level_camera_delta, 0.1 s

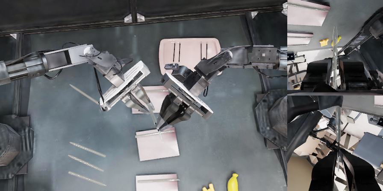R 33 668 151, -67 43 -61, 72 57 -39, 2. L 5 730 210, 66 61 -44, 73 -38 57, 7. Camera 937, -1 95 32, 100 1 0

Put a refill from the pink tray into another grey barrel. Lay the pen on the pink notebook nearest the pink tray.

R499506506500500500498 L500500500500500500493
